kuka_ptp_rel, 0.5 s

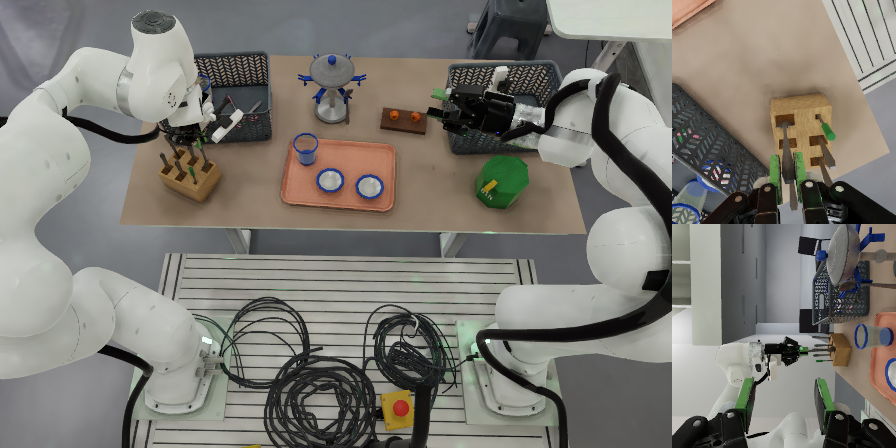R joints -4 -15 1 -151 100 100 -43, 464 -189 269, 30 95 0, 0 0 -100, 50. L joints -24 -25 12 -139 10 116 101, 419 347 183, 4 6 -100, -89 46 -1, 12. Camera -226 25 1047, 45 0 -89, 1 -100 1

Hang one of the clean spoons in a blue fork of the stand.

R: PTP_REL {A1 8.50, A2 4.61, A3 8.78, A4 5.75, A5 13.77, A6 11.04, A7 -2.42}
R: GRIP(49.7)
L: PTP_REL {A1 -0.13, A2 11.04, A3 4.08, A4 17.53, A5 -19.46, A6 -17.22, A7 -8.86}
L: GRIP(0.1)
